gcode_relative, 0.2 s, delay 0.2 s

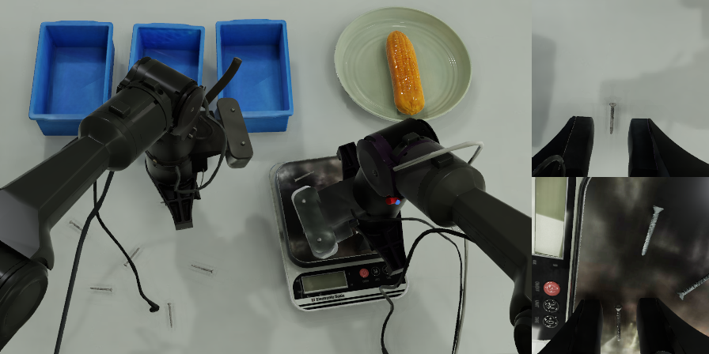R 299 -160 48, 1 0 -100, 95 31 1, 20. L 359 65 42, -1 1 -100, -98 -19 0, 20. Camera -1 -2 856, 42 -5 -91, -3 -100 4

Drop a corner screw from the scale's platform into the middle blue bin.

T1 G91 G1 X-0.9 Y0.0 Z4.0 A0.0 B0.0 C0.0 S0.0
T2 G91 G1 X-1.0 Y0.2 Z-12.3 A0.1 B0.0 C-0.2 S19.7
